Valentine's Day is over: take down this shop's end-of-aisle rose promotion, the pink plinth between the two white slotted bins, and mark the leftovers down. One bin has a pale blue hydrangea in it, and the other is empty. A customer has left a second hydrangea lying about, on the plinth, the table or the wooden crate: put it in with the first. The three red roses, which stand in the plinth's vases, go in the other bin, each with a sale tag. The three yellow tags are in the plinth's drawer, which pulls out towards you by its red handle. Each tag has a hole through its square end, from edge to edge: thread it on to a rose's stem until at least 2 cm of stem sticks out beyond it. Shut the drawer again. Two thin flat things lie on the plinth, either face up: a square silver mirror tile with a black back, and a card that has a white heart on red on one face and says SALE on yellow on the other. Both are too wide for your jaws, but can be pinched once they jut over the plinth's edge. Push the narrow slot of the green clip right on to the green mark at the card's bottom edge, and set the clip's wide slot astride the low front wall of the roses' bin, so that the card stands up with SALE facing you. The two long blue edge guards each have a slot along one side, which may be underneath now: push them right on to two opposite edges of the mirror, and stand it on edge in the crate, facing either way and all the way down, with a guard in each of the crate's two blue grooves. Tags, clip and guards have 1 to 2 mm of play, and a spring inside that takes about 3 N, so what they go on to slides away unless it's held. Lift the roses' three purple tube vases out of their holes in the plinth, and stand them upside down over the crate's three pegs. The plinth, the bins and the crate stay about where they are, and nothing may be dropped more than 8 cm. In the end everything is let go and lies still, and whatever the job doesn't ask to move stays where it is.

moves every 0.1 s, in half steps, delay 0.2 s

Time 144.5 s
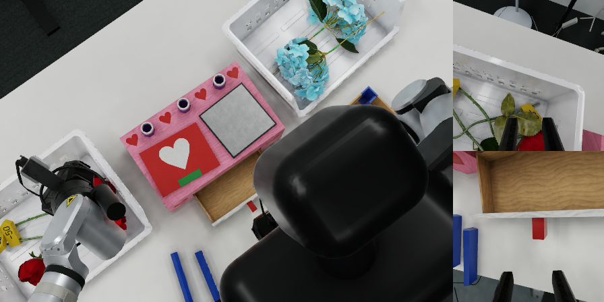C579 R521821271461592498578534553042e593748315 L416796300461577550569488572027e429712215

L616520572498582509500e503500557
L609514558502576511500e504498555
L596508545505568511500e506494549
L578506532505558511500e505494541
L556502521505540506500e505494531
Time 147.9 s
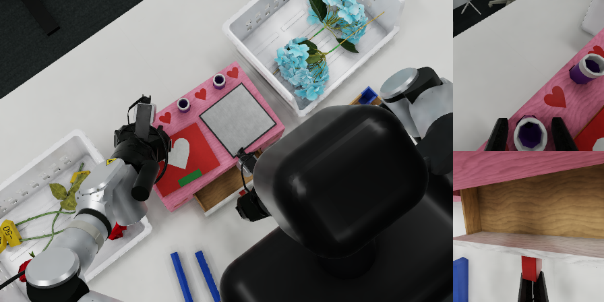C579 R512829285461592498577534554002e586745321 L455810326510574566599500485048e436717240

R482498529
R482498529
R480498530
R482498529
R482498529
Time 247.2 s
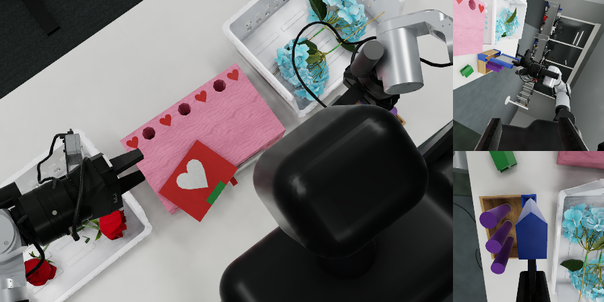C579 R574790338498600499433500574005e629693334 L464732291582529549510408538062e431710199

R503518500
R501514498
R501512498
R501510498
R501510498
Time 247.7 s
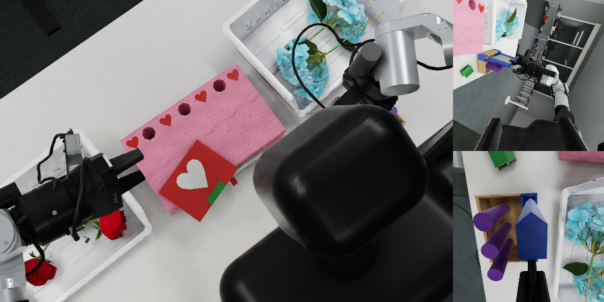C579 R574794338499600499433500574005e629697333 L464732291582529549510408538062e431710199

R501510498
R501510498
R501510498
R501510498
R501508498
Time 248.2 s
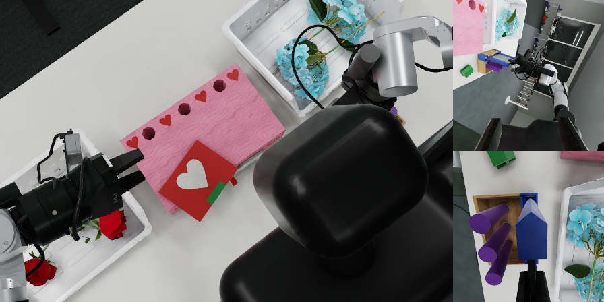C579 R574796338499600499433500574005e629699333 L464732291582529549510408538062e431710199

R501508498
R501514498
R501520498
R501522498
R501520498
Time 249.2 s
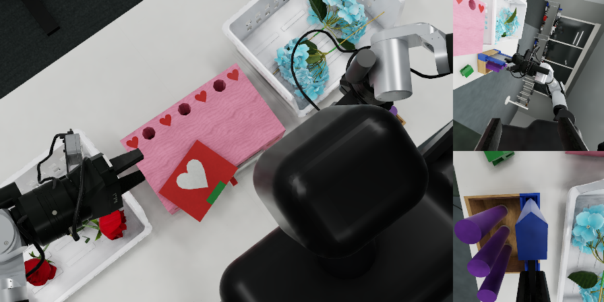C579 R574803338499600499433500574005e629704332 L464732291582529549510408538062e431710199

R500512500
R500510500
R500510500
R500510500
R498508499
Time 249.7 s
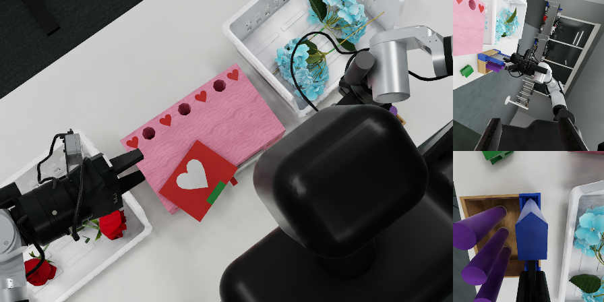C579 R574805338499600499433500574005e628707331 L464732291582529549510408538062e431710199

R498508499
R500508500
R500506500
R500506500
R500508500
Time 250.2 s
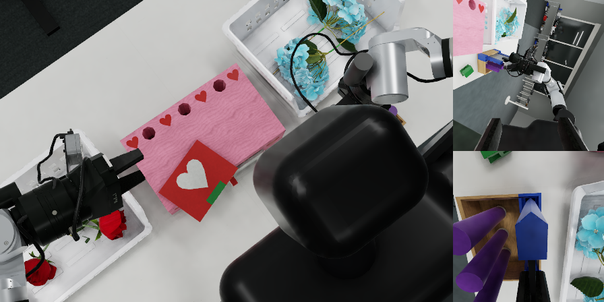C579 R574807338499600499433500574005e628708331 L464732291582529549510408538062e431710199

R500510500
R498510499
R498506499
R500500500
hold
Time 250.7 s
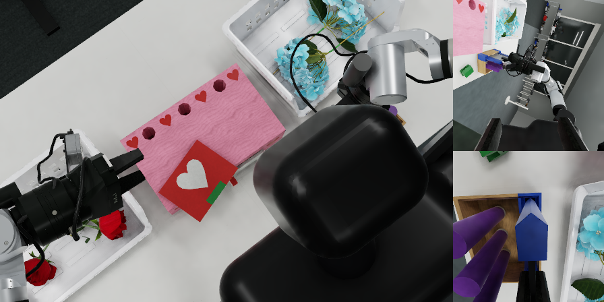C579 R574808338499600499433500574005e628709331 L464732291582529549510408538062e431710199

hold
hold
R500500500500500500538
R500500500500500500538
R500500500500500500528
R500500500500500500509
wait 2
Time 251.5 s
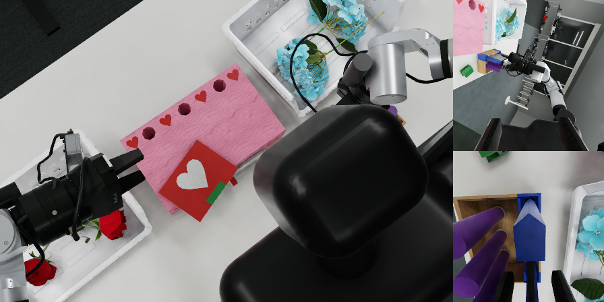C579 R574808338499600499433500574042e628708331 L464732291582529549510408538062e431710199

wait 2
R500468500
R500436500
R502422504
R505422504
R505422504496510502500
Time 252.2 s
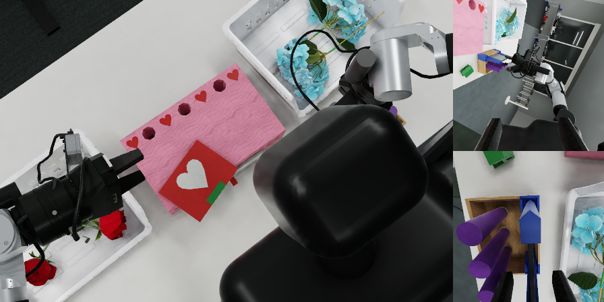C579 R574798338498600498433500574042e629700332 L464732291582529549510408538062e431710199

R505420504492520504500
R507452508496512502500
R507486508
hold
hold
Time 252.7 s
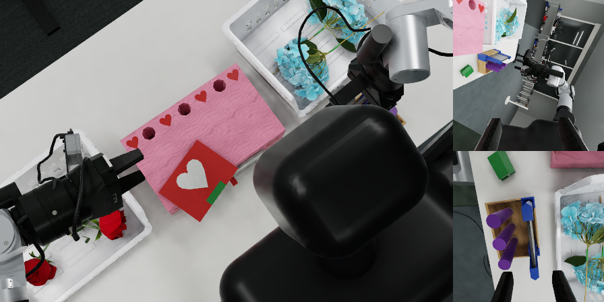C579 R574784338496600495440502580042e630685334 L464732291582529549510408538062e431710199

hold
R496504495497504500500e500506500
R483512483492508507500e501516498
R466522465485514514500e504526498
R452530447477522521500e504538495
R434534437473530527500e505550494
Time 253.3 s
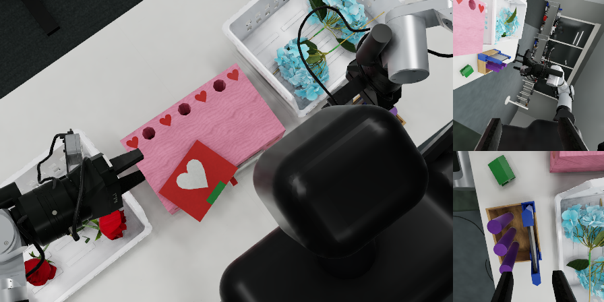C579 R571786335491599490444503583042e630688333 L464732291582529549510408538062e431710199

R423536426466536530500e503562490
R412534421461542533500e501572486
R400528420457548535500e500578480
R396522422452554535500e496584475
R393516426449558532500e492586470
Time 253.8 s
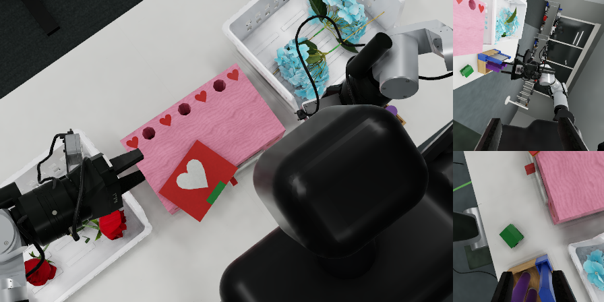C579 R549794317456585470473519594042e630703330 L464732291582529549510408538062e431710199

R394512435449562529500e487588463
R397512444447564528500e482588457
R405514453445564524500e478588452
R414518462447566518500e475584447
R424520464448564514500e471578442
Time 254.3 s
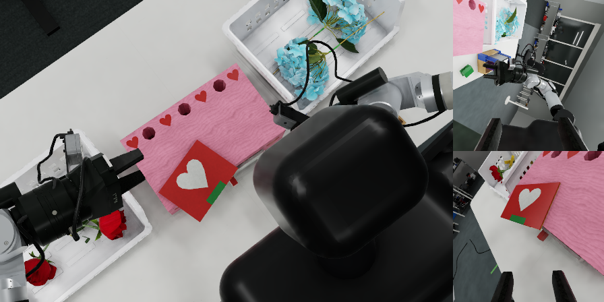C579 R523797303419554476516560579042e627724321 L464732291582529549510408538062e431710199

R437526464450560511500e468572439
R449532465455558507500e466564438
R457534464456552502500e464558437
R467534461457548501500e465550440
R474534461464544498500e466542445
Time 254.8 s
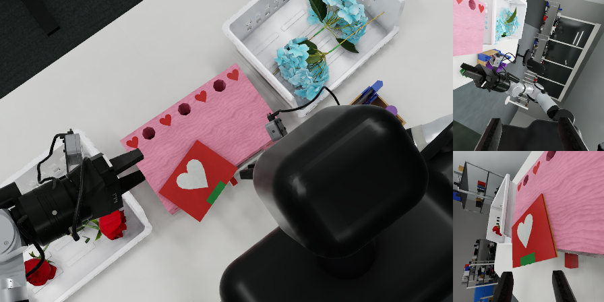C579 R508804297409542505542586529042e619741308 L464732291582529549510408538062e431710199

R481532459470538498500e467534451
R487528461475532497500e470526456
R490522466481524496500e476520465
R493516472484516498500e482514474
R496508482490510500500e489508485
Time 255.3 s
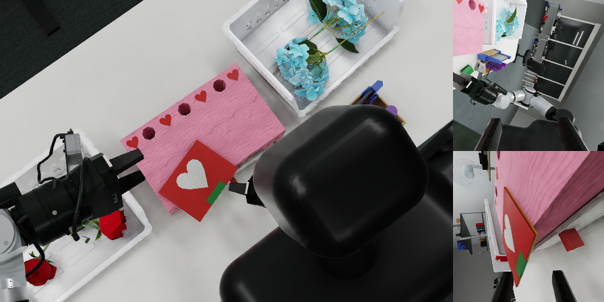C579 R504812289416548523548587492042e612749296 L464732291582529549510408538062e431710199

R499504492e496504492
R498500496
hold
hold
hold
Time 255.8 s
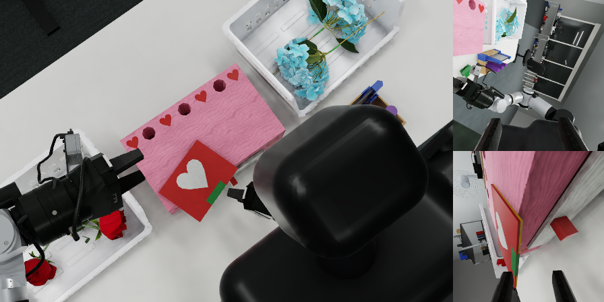C579 R503814287417550525547587486042e609751294 L464732291582529549509408538062e431710199

R491500498
R484502501498498499500
R478502503
R476500505
R478500503
R478502503500498500500
R476500505
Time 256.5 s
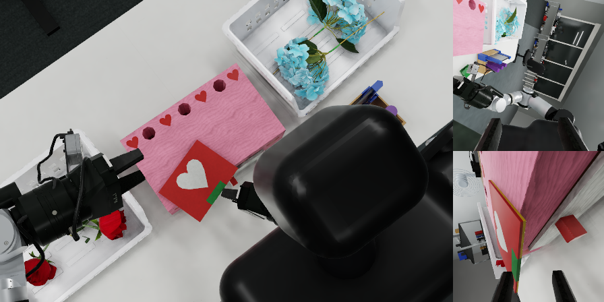C579 R499814287417550524548586485042e606752294 L464732291582529549509408538062e431710199

R474498508
R473498510
R473498510
R472496507
R472496507
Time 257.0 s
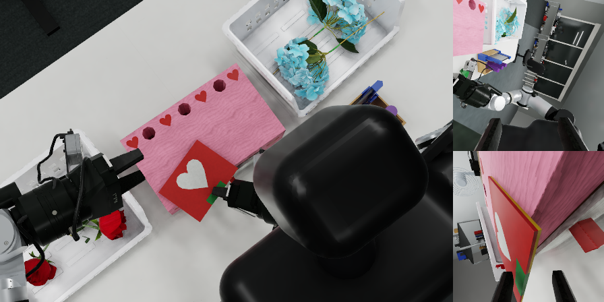C579 R494815288417551523549586486042e602753295 L464732291582529549509408538062e431710199

R471498509
R473498510
R484496505502500501460
R492496504502500501460
R498500503500500500473
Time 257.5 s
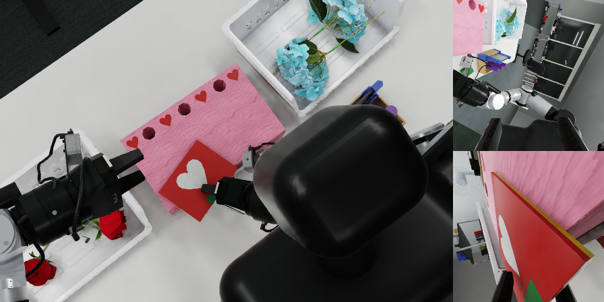C579 R488814290417550523548586486028e597754296 L464732291582529549509408538062e431710199

R502504501500500500477
R502504501501500498477
R503506502500500497478
R503458502
R504412501
